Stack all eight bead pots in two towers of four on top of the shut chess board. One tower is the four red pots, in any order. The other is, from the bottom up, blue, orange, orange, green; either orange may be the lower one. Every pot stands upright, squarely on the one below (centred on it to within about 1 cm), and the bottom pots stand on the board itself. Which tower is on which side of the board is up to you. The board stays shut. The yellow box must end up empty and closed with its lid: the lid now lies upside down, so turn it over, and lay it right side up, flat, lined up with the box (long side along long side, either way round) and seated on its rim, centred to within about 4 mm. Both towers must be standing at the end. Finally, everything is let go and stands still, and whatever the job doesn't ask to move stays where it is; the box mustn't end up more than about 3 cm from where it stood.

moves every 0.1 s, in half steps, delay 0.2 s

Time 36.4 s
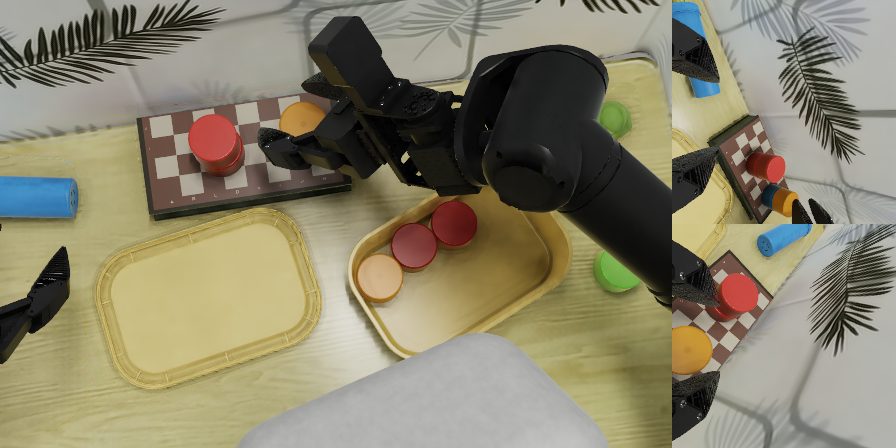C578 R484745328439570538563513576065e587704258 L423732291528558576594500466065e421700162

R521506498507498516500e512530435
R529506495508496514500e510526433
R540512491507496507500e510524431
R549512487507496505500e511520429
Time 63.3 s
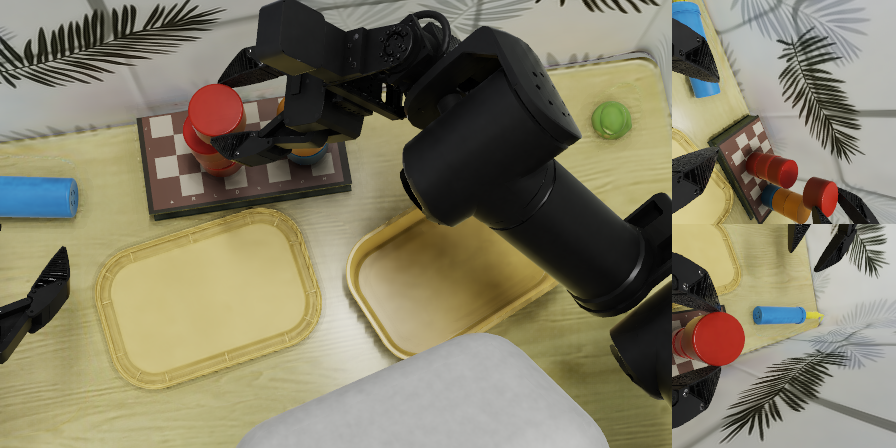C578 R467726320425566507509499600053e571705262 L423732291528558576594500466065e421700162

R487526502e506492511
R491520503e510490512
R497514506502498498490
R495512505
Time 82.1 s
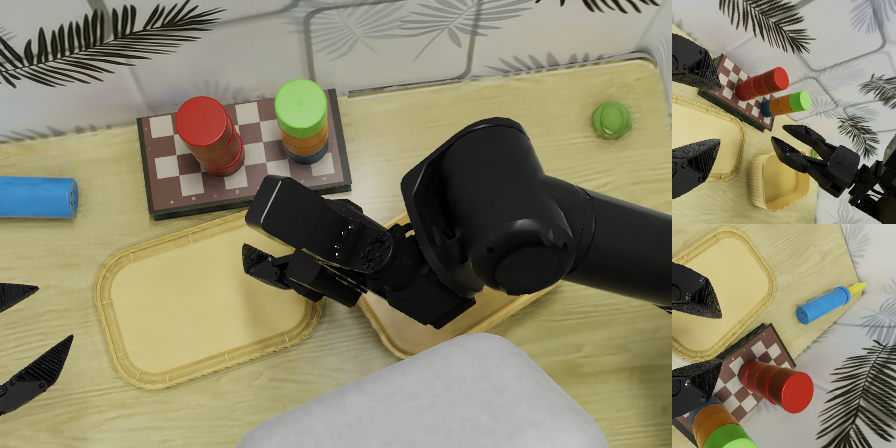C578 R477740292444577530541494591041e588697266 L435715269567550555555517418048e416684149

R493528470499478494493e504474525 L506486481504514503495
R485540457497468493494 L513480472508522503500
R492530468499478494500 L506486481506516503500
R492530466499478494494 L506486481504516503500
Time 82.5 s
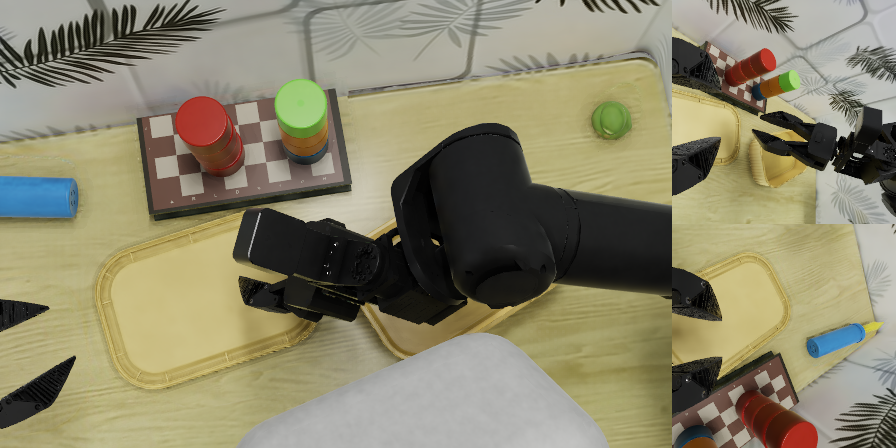C578 R474747283442580517521495598033e588694270 L438712263573550547542522412043e414683150

R484536454497468493495 L511480472505522505500
R490528466499478496500 L507484481506516503500
R490528468499478496493 L507484481506516503494
R484538454497468493494 L511480472506522503494
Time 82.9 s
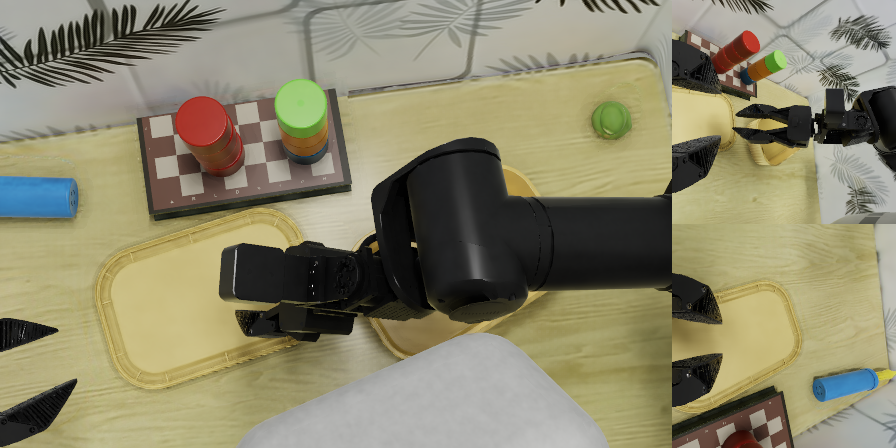C578 R472753276443582506504496600028e586691273 L440709259577550540531526408042e413683150

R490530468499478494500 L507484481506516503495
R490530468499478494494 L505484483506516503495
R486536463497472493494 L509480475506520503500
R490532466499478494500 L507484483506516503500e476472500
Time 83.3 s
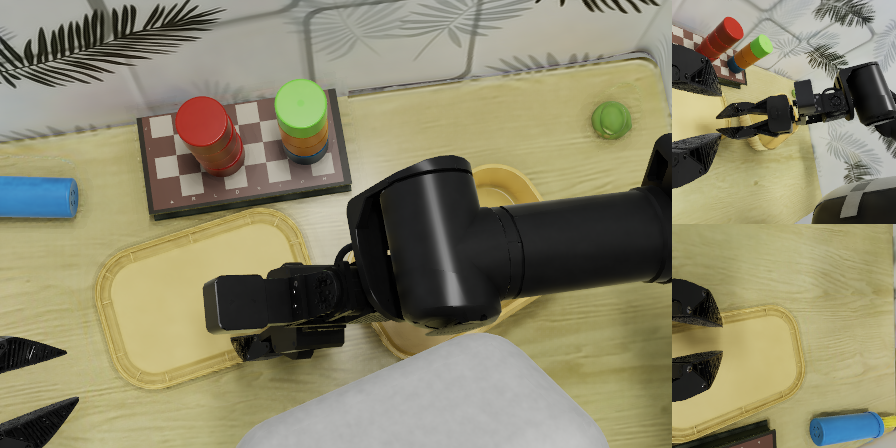C578 R470759268446584495487498599022e582688277 L442705254581550531518529406036e411681151

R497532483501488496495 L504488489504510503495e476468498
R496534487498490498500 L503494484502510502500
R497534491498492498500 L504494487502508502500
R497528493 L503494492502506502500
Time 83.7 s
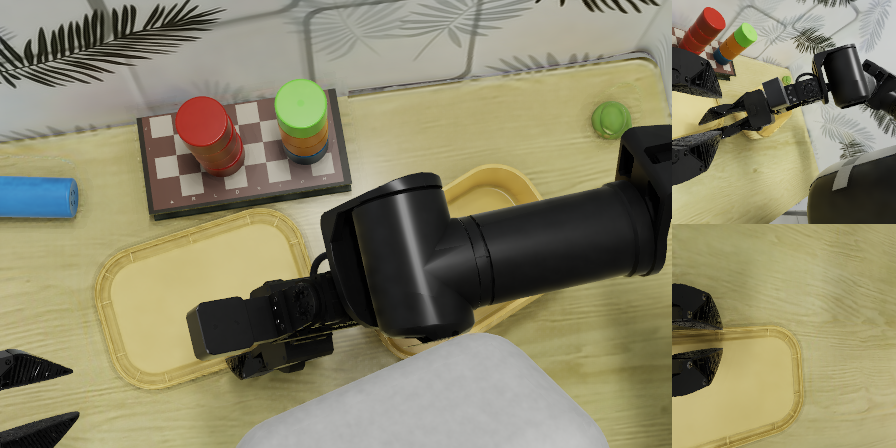C578 R468766263450585487474499597016e578687279 L443702250583550524508532406031e408678151

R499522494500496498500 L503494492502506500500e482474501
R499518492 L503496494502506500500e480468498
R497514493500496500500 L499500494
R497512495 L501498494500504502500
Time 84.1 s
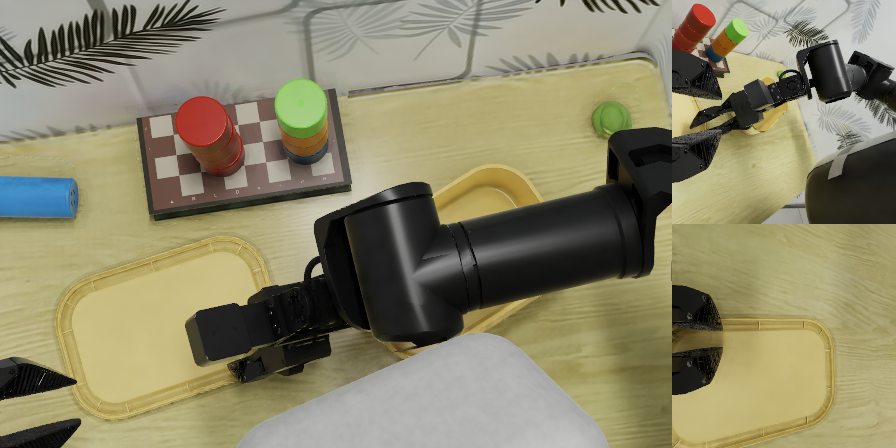C578 R468770262451586486472500596016e576687279 L444701249584550522504534406030e406676151

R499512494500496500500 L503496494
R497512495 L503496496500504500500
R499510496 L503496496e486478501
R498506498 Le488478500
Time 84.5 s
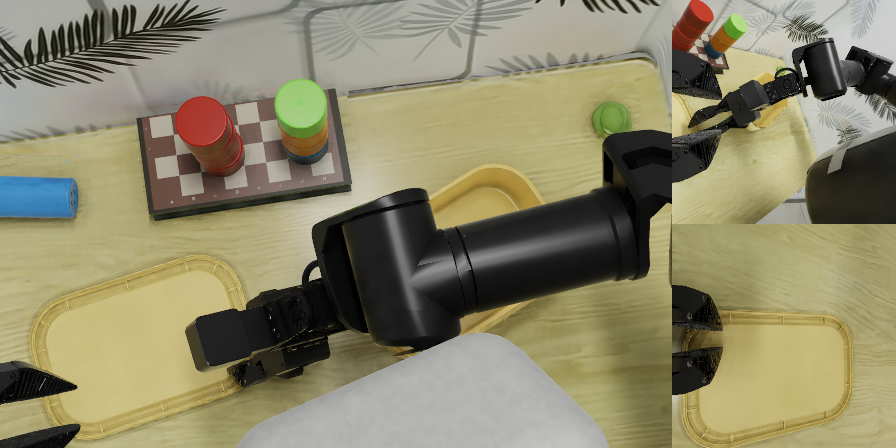C578 R468773261451586485470499595016e575688279 L444701248584551520502533406030e404673151

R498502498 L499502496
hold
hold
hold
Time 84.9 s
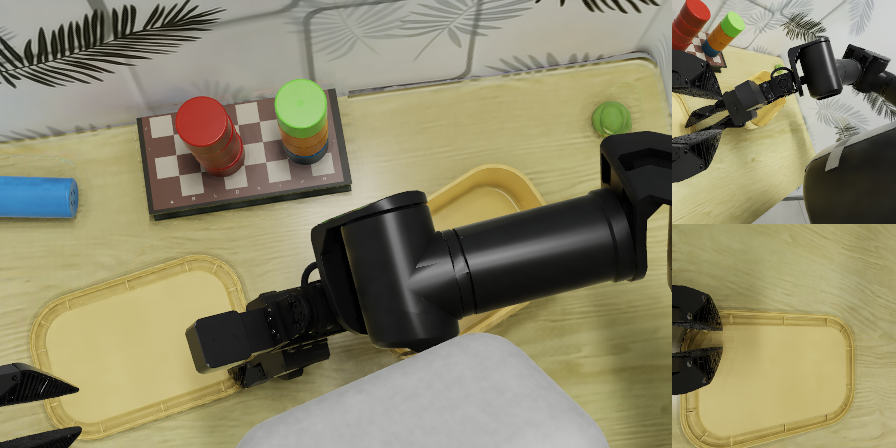C578 R468773261451586485469499595016e574688278 L445701248584551520502533406030e403671151

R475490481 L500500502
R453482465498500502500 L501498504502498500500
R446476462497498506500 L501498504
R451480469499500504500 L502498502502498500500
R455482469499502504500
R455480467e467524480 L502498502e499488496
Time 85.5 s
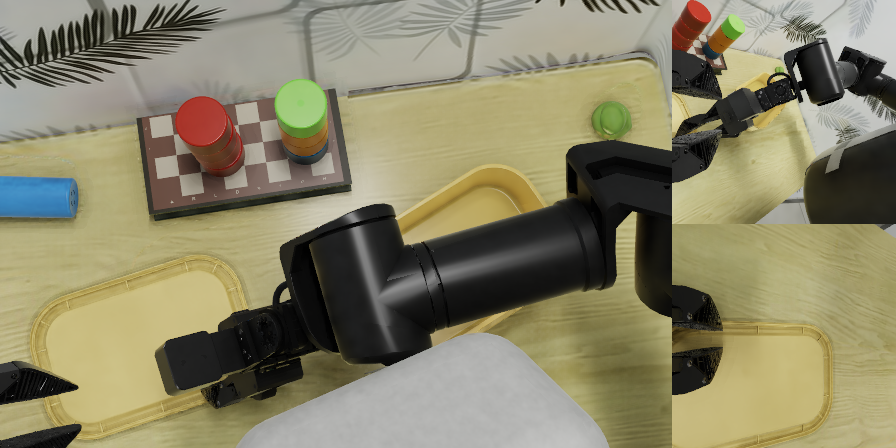C578 R459770255450585484469500595016e567691277 L445700248584551521503534406030e403671151

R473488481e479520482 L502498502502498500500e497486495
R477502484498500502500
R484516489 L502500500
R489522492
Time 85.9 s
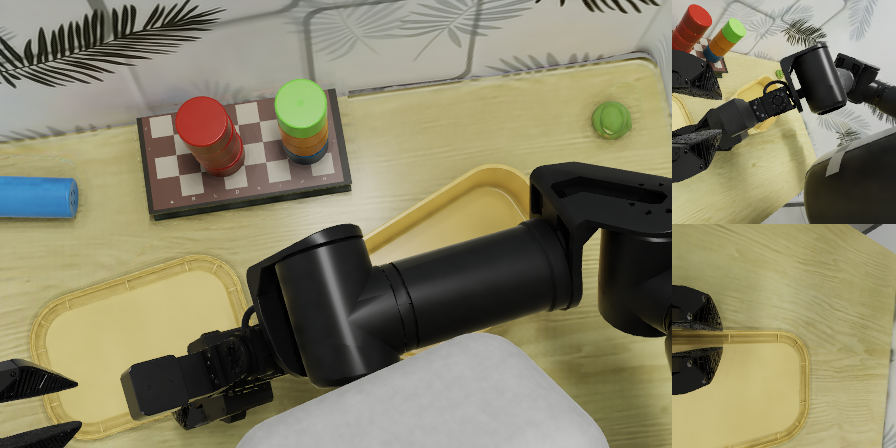C578 R452768249448584483469500595016e562694274 L445700249583550522504535406030e403670150

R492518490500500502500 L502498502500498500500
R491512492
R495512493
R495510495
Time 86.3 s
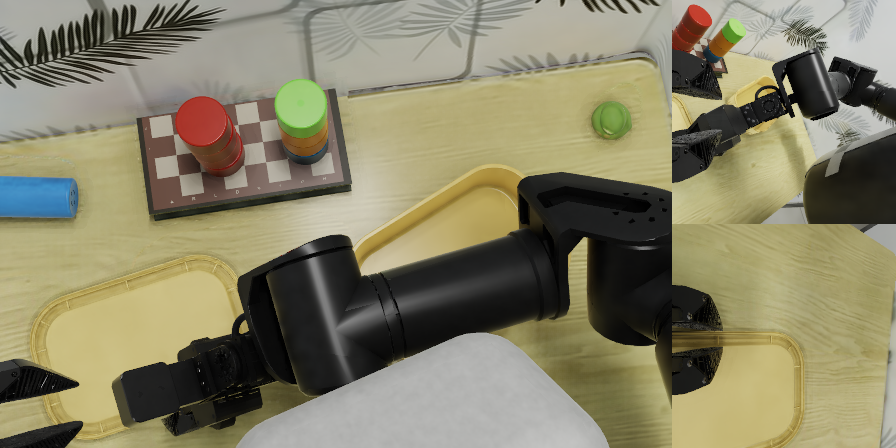C578 R449771248447583483469500595016e560696272 L445700249583550523504535407030e403670150

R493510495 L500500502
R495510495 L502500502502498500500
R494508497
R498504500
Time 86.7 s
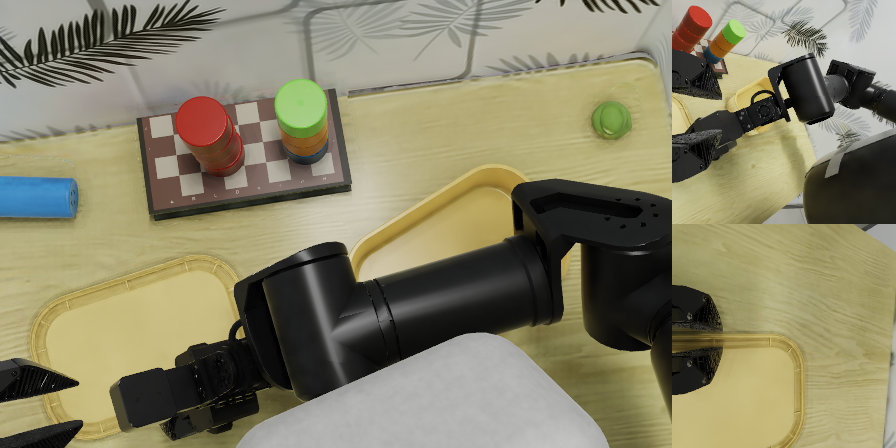C578 R448773247447583483469500595016e559696272 L445700249583551524505536407030e404670150

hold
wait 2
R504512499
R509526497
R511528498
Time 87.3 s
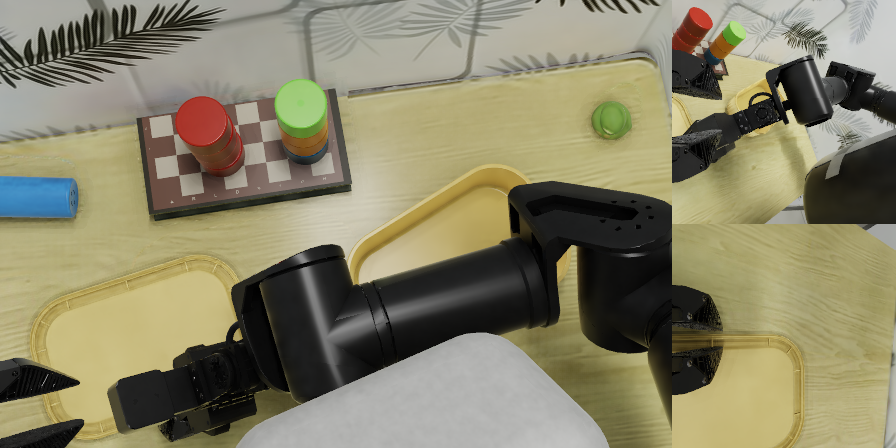C578 R448774247446583483469499595016e559697271 L445700249583550524505536407030e404670150

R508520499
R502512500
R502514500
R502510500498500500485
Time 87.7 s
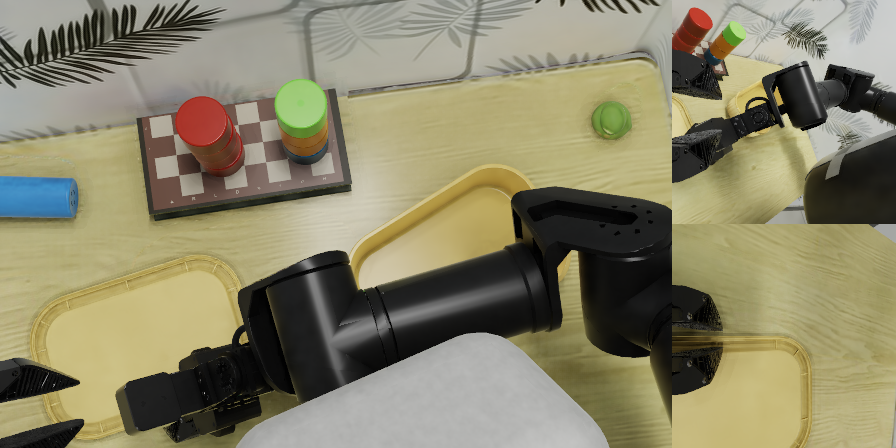C578 R449778246447583483469499595016e559698270 L445700249583550524505536407030e404670150

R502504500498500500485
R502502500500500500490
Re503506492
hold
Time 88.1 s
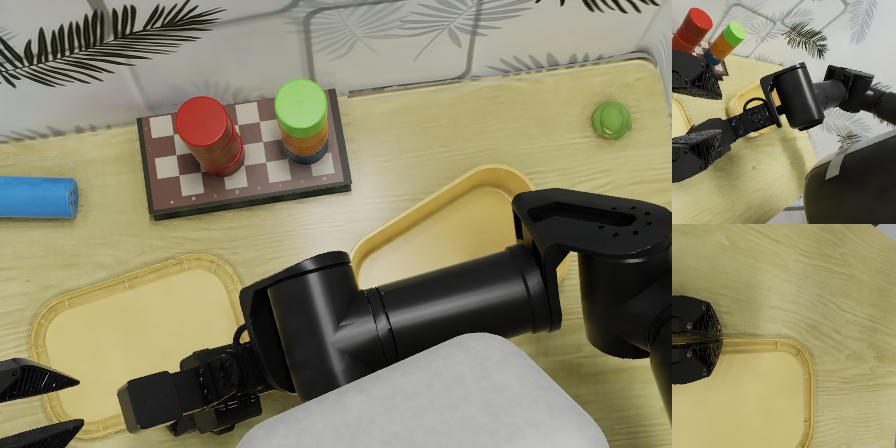C578 R449779246447583483469500595003e560698270 L445700249583550524505536407030e404670150

hold
R504480501
R504460501
R495466503
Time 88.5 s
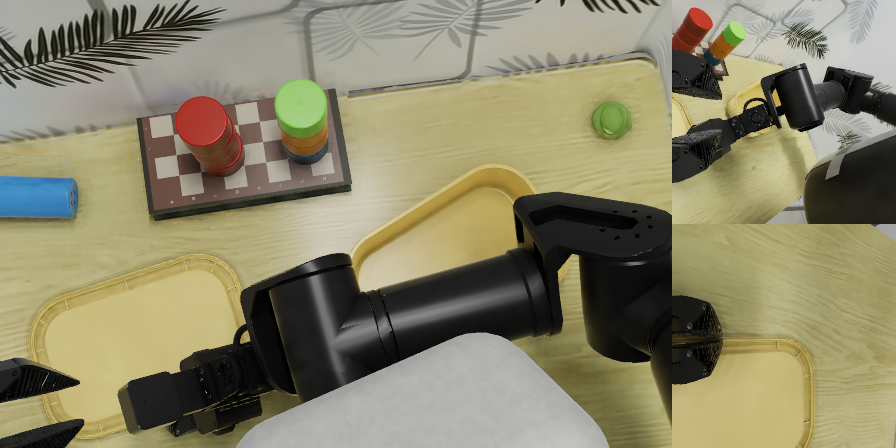C578 R450778246448583482469501595003e560698270 L445700249583550524505536407030e404670150

R491482504
R495496503
R495496503
R495496503
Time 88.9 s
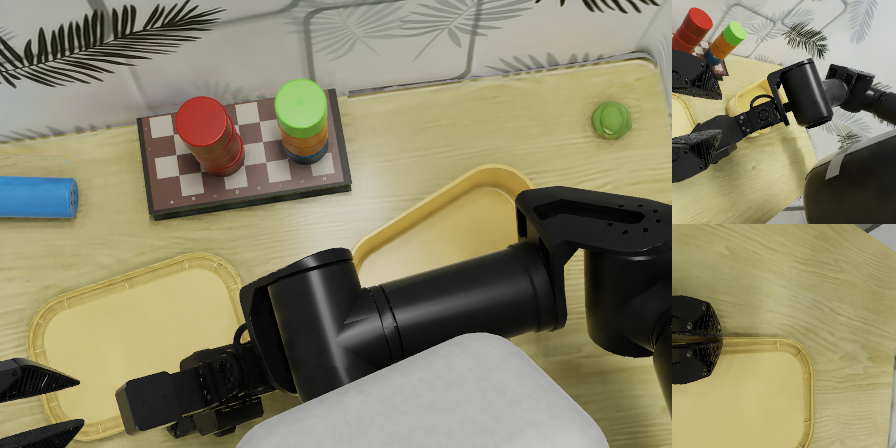C578 R449774246447583483469500595003e560698271 L445700249583550524505536407030e404670150

R495496503
R498496502
R498498500
hold
R512464500488498500498
R524428502477496502498
R531410520473496505498
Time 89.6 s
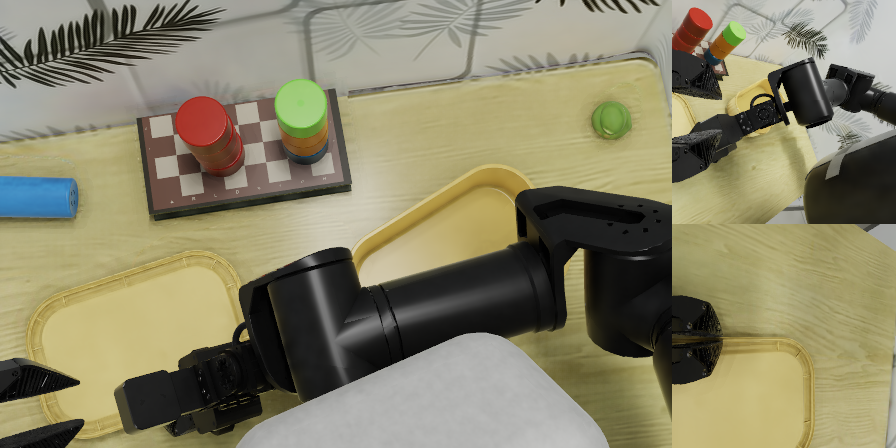C578 R450772244448582478468505595003e562696272 L445700249583550524505536407030e404670150

R537412519467494504498
R541414520465494504498
R539414519465496504498e546476514
R540416517465494504498e541482509
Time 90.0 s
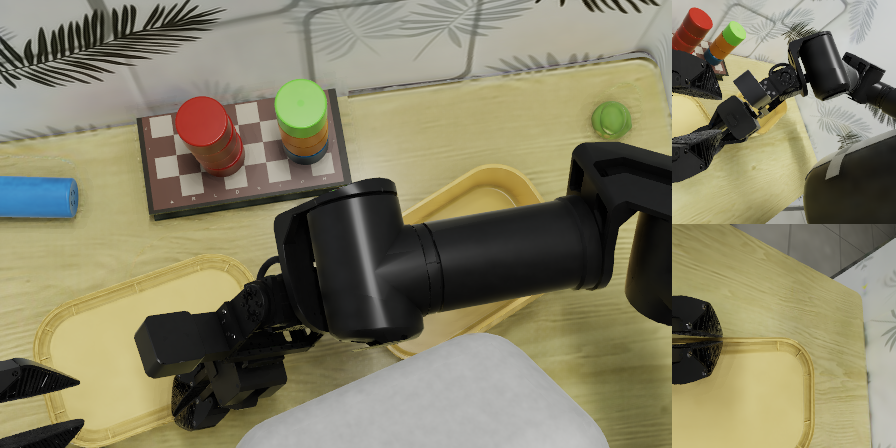C578 R458754246447573457463526589003e571690277 L445700249583550524505536407030e404670150

R538418515465494504498
R540422517465496504498
R539422519465496504498
R540424517463494501498
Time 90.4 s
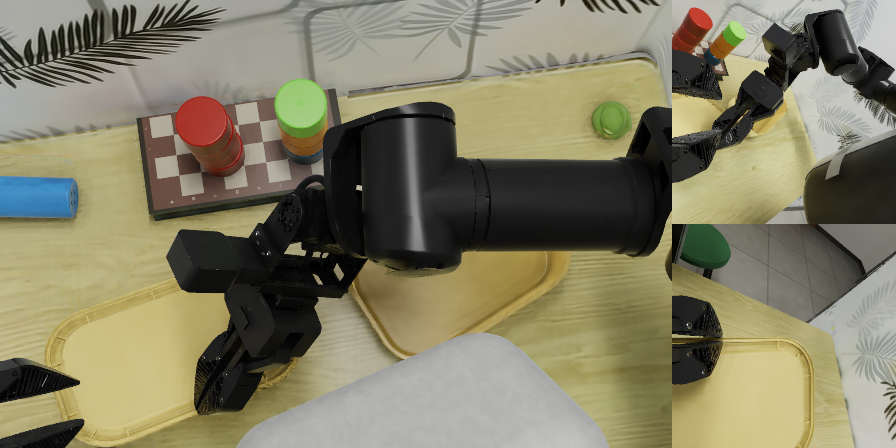C578 R466737247449557436458548577003e578686279 L445700249583550524505536407030e404670150

R540424517465494502498
R540426517465496504498
R540426515463496503498e517498497
R540428515463494501498e511500496
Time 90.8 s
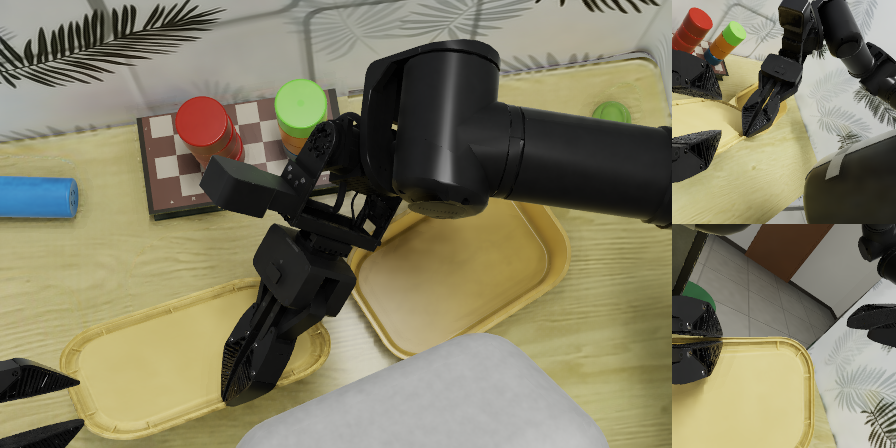C578 R475721249452536420453566559003e582682281 L445700249583550524505536407030e404670150

R540426513463494503498
R540428513463494503498
R542430514463494501498
R523460508480498500498
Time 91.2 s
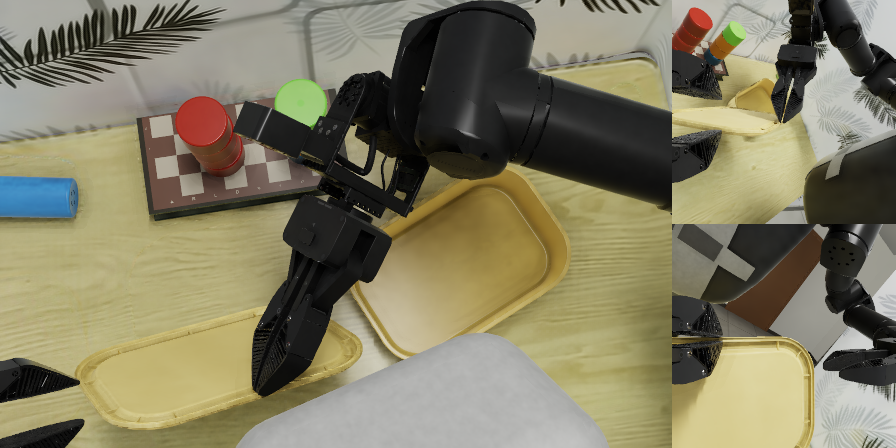C578 R484705251456512411449578536003e585681281 L445700249583550524505536407030e404670150

R507490507
hold
hold
hold
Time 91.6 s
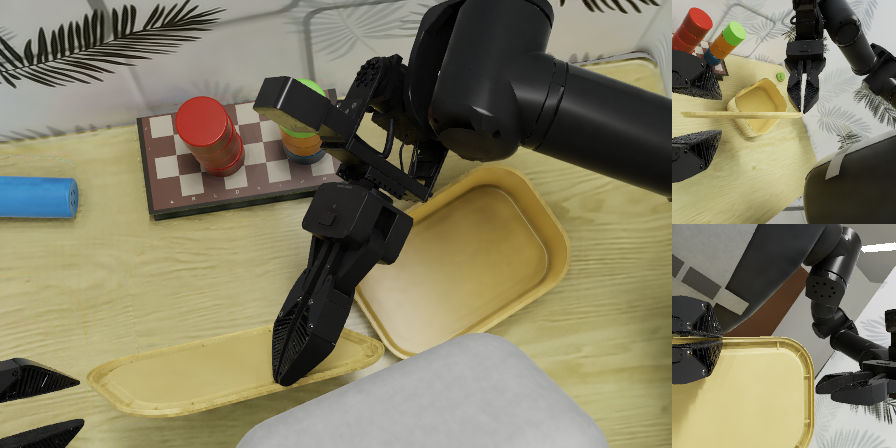C578 R487700252457504410449581528003e586681281 L445700249583550524505536407030e404670150

hold
L512508502500500500495
L525516507500500500495
L533518508498500498493
L535518508498500498495
L522512504500500500474
L508502499500502500476
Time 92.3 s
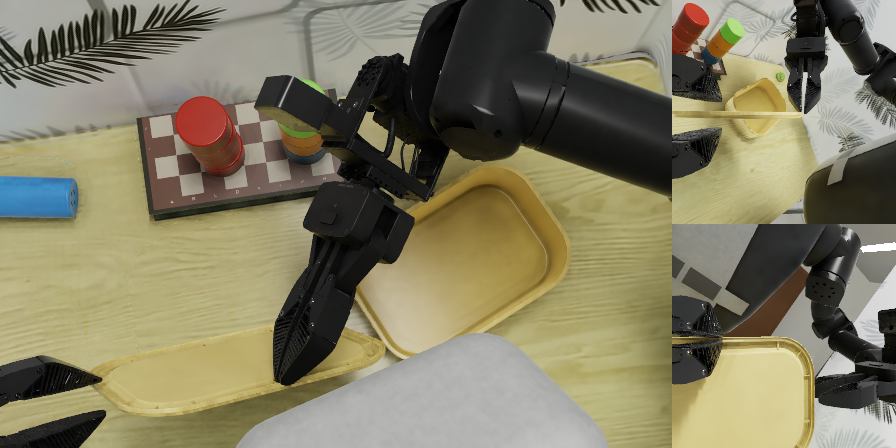C578 R487700252457504410449581528003e586680281 L451703251583550525506536407024e404670150

L500500502500500500485
L500500502500500500493
L500500502500500500493
L500500502500500500493
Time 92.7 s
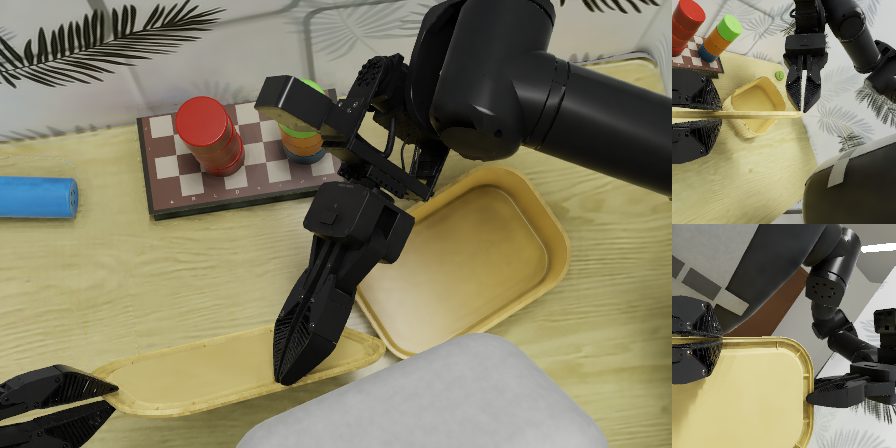C578 R487700252457504410449581528003e586680281 L452704251583550524505536407007e404670150

R498500500500500500514
R498500498500500500513
R498500498500500500511
R500502500500500500505
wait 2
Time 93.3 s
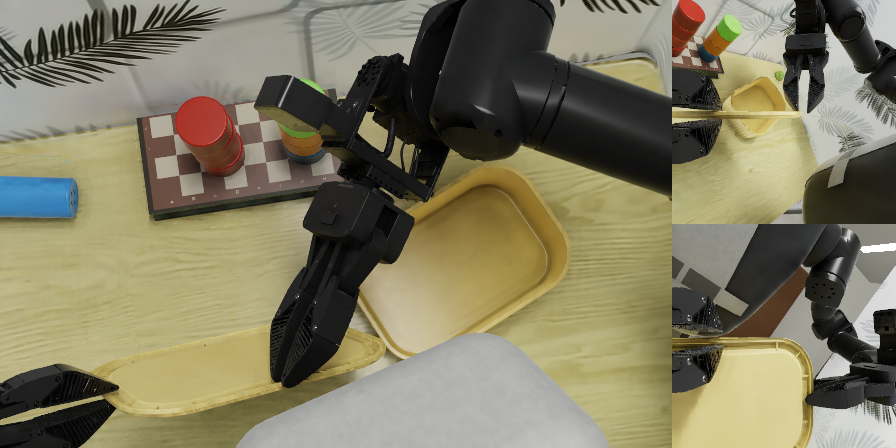C578 R487700252457504410448581528014e586680281 L452704251583550524505536407007e404670150

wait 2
R501488527
R503476553
R500478555
R512472547
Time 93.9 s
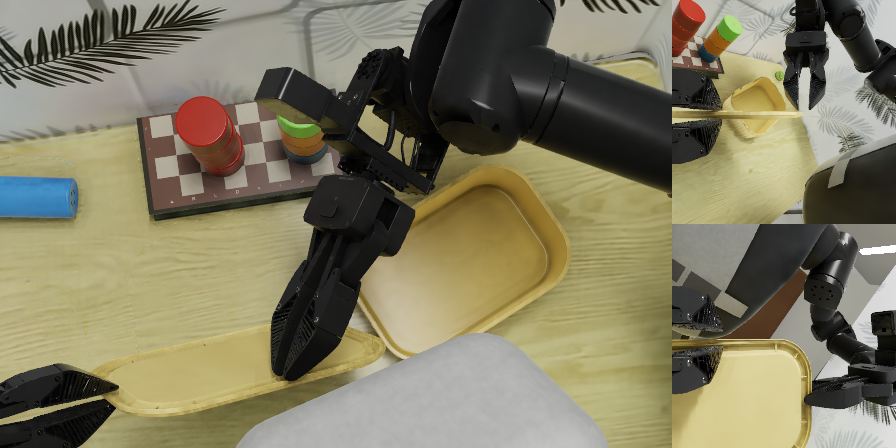C578 R487697257457503410448581527015e585679282 L452704251583550524505536407007e404670150

R524462545
R531456552
R520472536
R510510526497508493507 L516514503487494492493
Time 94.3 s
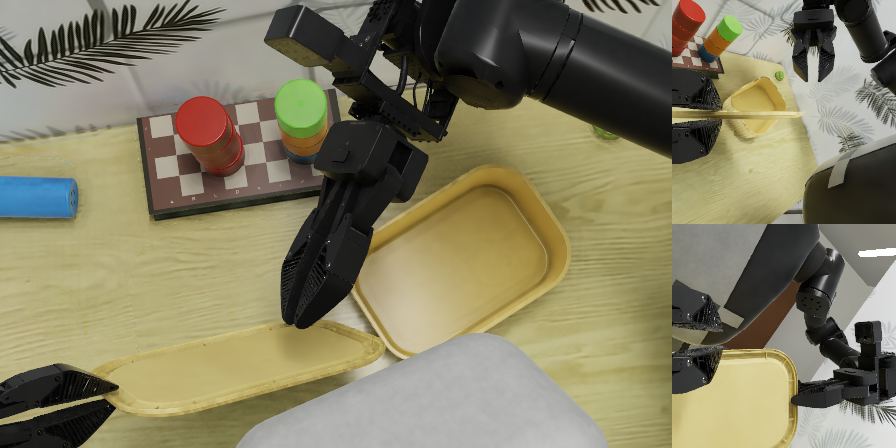C578 R491691266457503410448581527015e585674285 L452704251583550524505536407007e404670150

R506540523492514486507 L534530504474488485493
R507554528491516482513 L547536500469488480493
R508552526491516482510 L547534500469490480493
R508552526491516482514 L544536502467490480493
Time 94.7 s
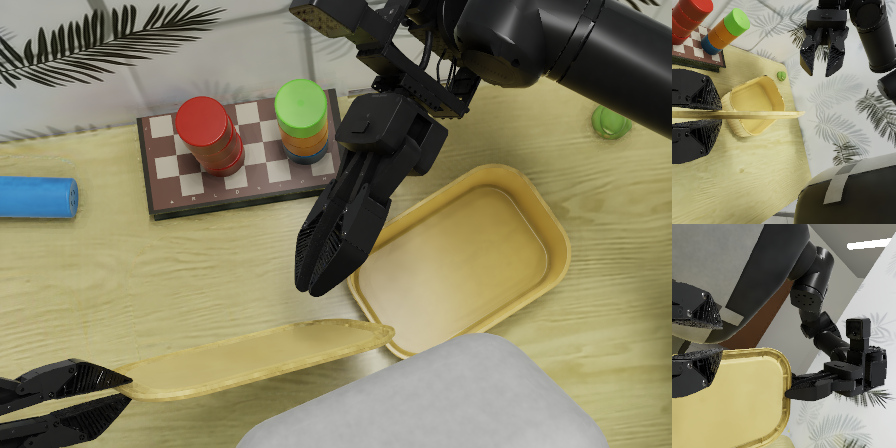C578 R493695271451503413456585528022e586673285 L456709253585546524515522404007e402670152

R508552526489516482509 L546534502467488480493
R508552526489516482513 L544534504469488480493
R508552526491518484509 L544532506469488480493
R508552526491518484513 L541534507469488482493
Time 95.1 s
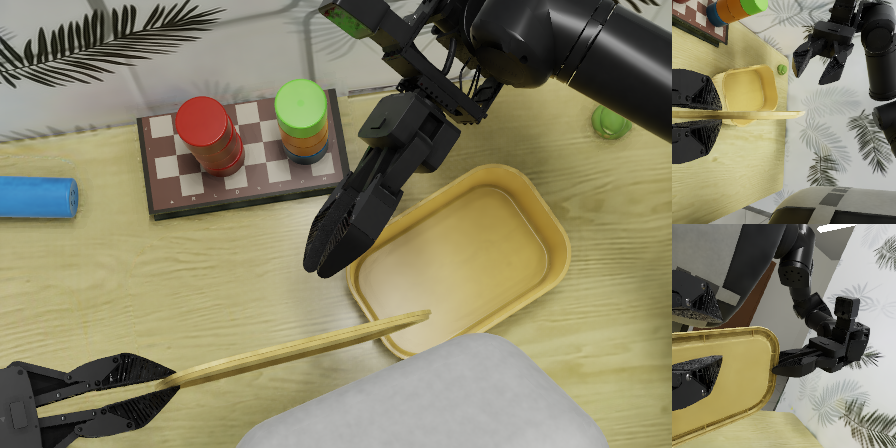C578 R494706277442505419471592526036e587675283 L465716254589539523526496404007e399670156

R510552526491516484510 L541532507469490482493e493526525
R505530517494510491507 L541532507469488480493e498532524
R501512504 L543530512471486481493
L541532509469488480493
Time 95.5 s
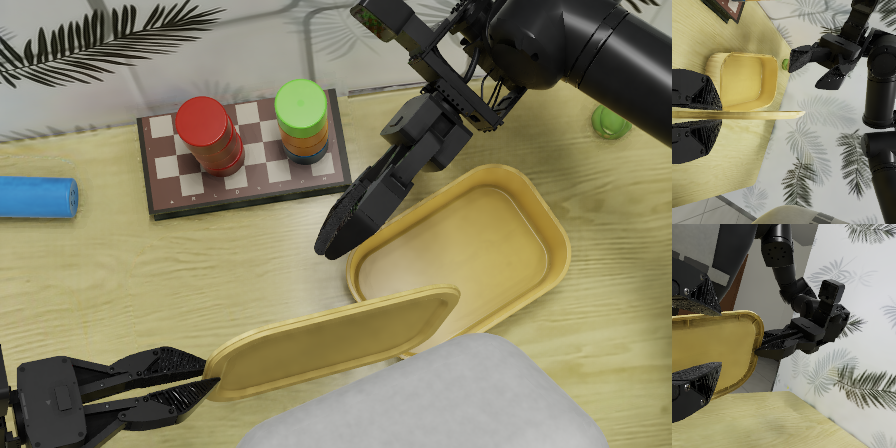C578 R495715281434506425482595524049e588678282 L473723256592532524533471410007e397674161

L541530509469488480493
L541530511469488480493
L540528513469488480493
L540530515469486480493
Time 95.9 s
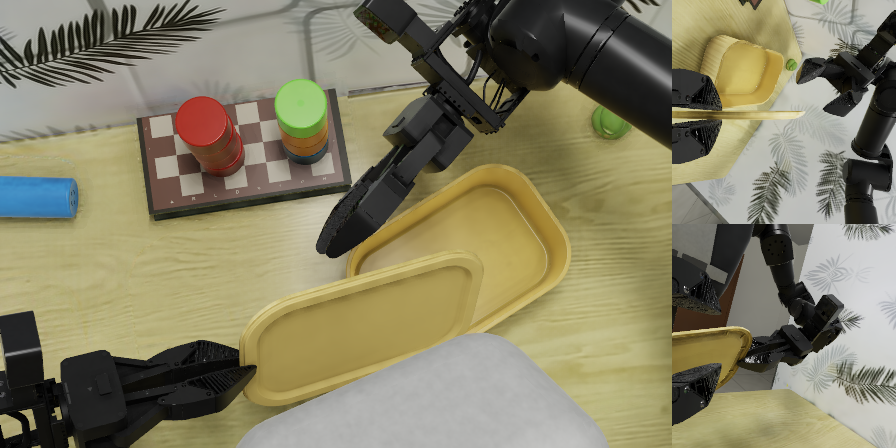C578 R495715281434506425482596523049e588678282 L481729259593525526536447423007e398681165

L540528515471486481493
L540528515471486481493
L539528519469486480493
L541528520469486480493
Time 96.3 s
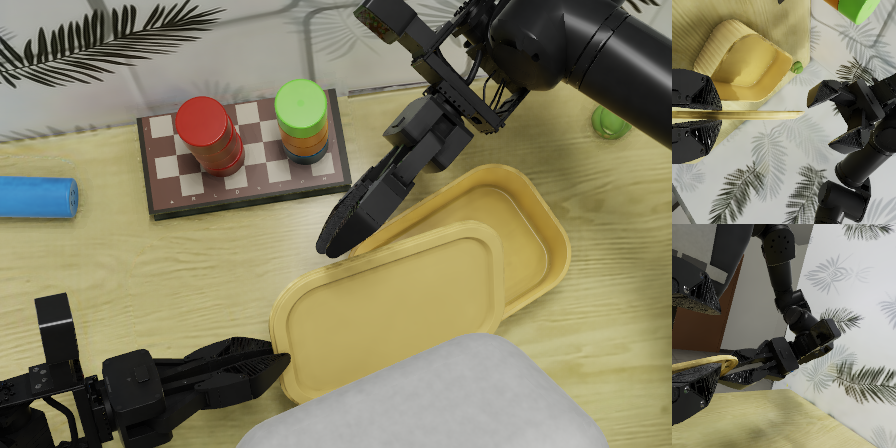C578 R495715281434506425482596523049e588678282 L488736262593519531535427441007e402689169

L541526520471486481493
L539526519471486479493
L539526521469486478493
L540528524469486480493
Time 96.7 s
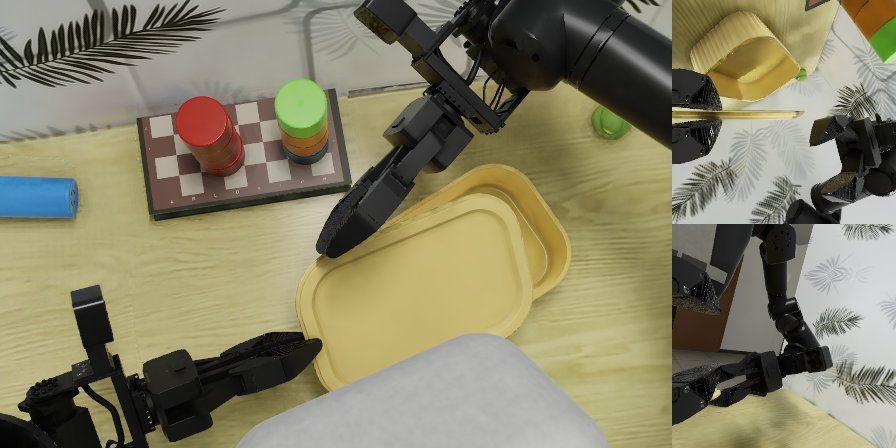C578 R495715281434506425482596523049e588678282 L496742265592514537528412462007e410698171

L540526524471486481493
L537524523471488481493
L533520518475490483493e553530508
L525516517482490487493e546524504
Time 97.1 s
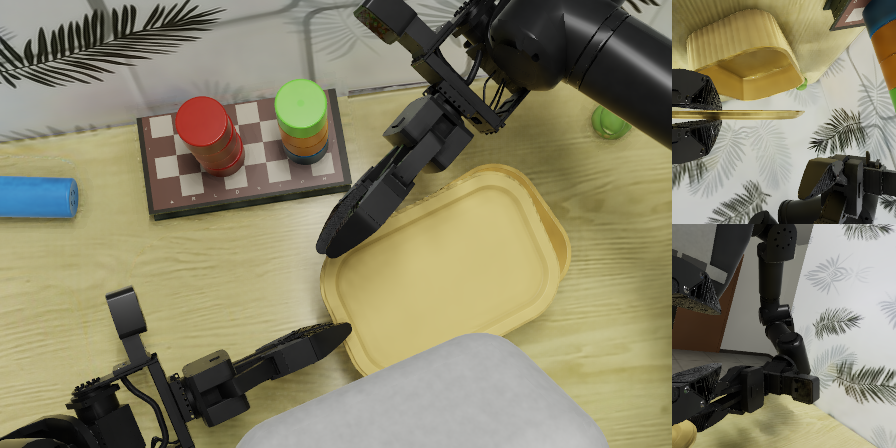C578 R495715281434506425482596523049e588678282 L503748270590511542518403486007e419705173

L518512515488492490493
L512514512491494494493
L513510508493496495493
L511508506493496493493
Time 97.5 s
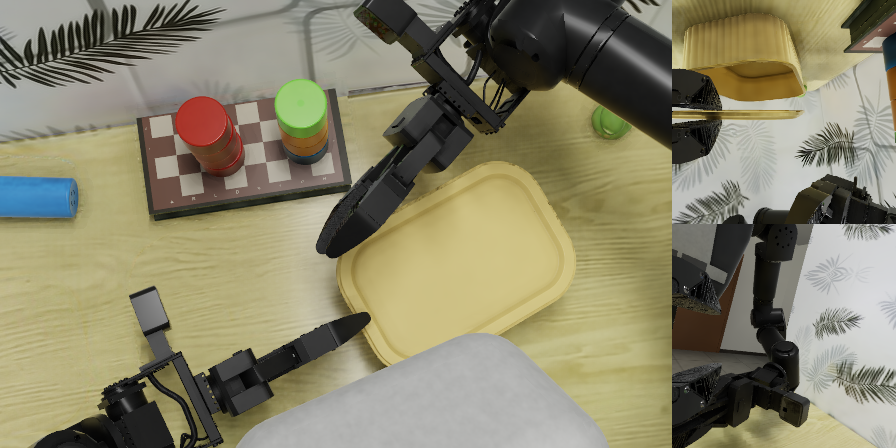C578 R495715281434506425482596523049e588678282 L507751272588510546513401497007e426709174

L509506506493498495493
Re501490504 L507506505495498495493
Re501490504 L507504507495496495493
L509506506495496495493
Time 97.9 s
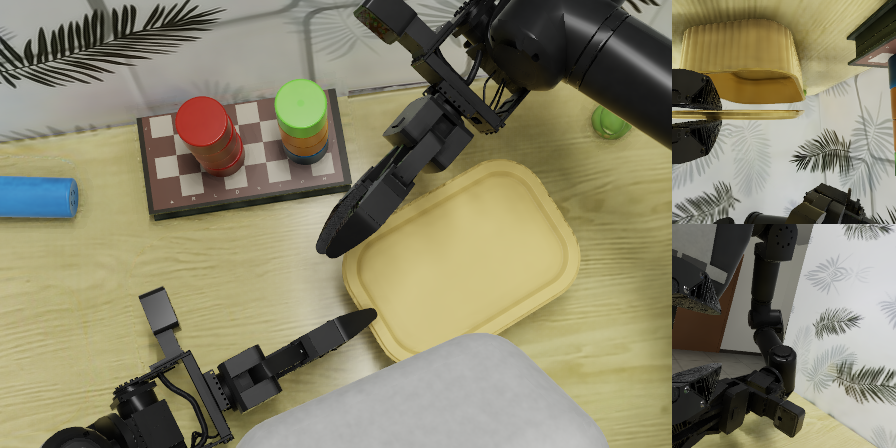C578 R495715281434505425482596523049e588678282 L509753273588509547509400502007e429710175

L508502503
hold
L499498504
L499498504
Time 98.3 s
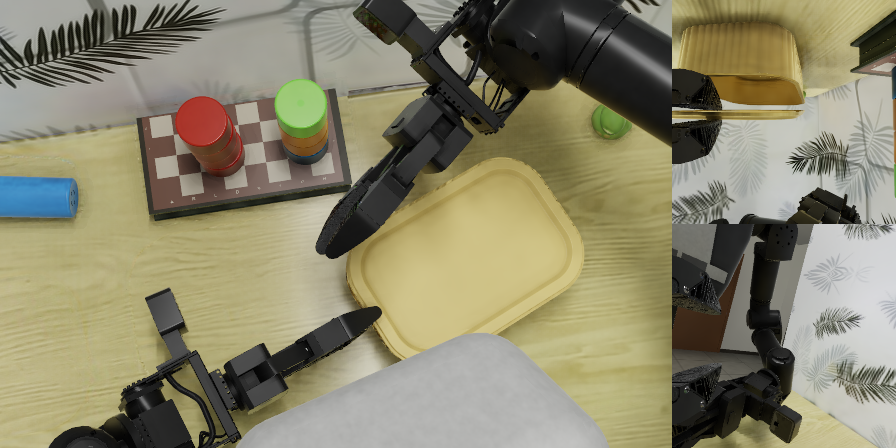C578 R495715281434506425482596523049e588677282 L510755273587509548507400505007e430711175

hold
hold
hold
hold
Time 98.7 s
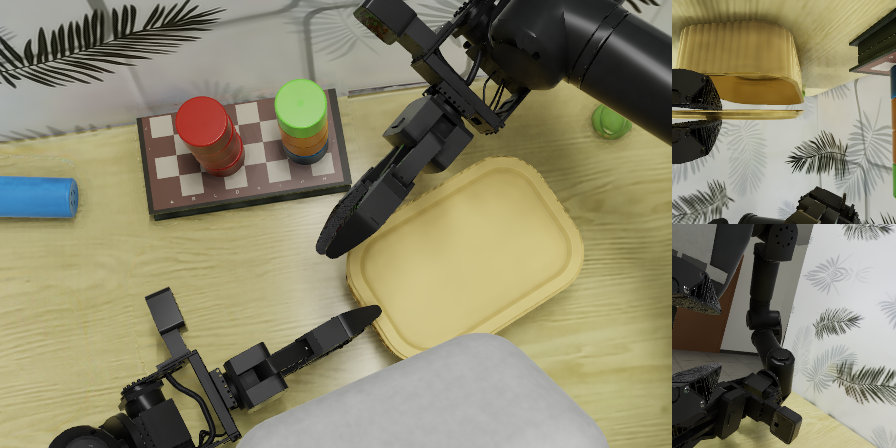C578 R495715281434506425482596523049e588677282 L510754274587508548507400504007e430711176

L500514502503500496493
L500530502503498494493
L500534502
L502526500
L496514499
L491508494500500498493
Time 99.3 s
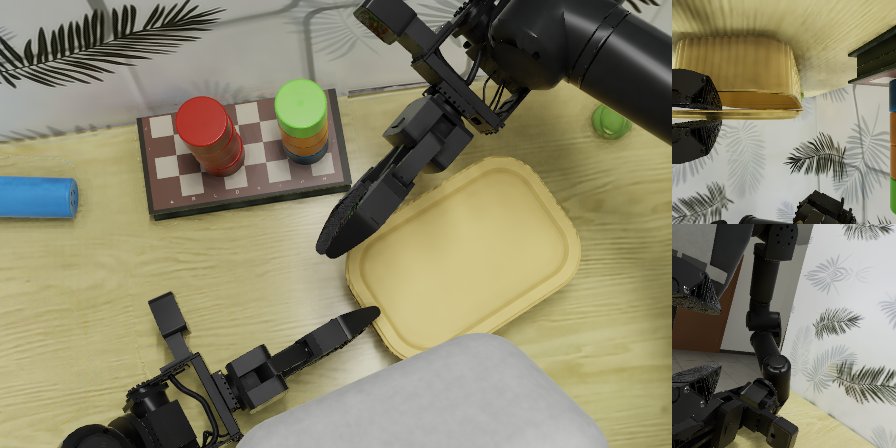C578 R495715281434506425482596523049e588677282 L510760274587505549505400503007e431712177

L487506492
L487508492
L491506494500500500514
L495504495500500500506
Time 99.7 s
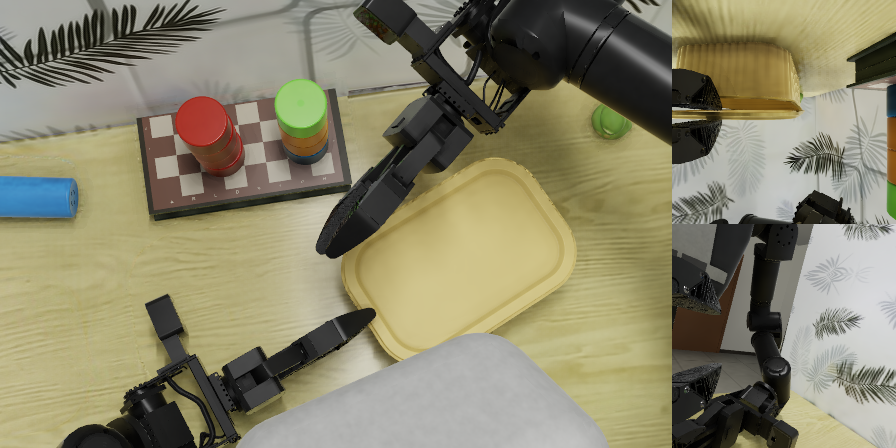C578 R495715281434506425482596523049e588677282 L508760274587504549503400502007e430712178

L498504498
L498504498
L498504498
hold
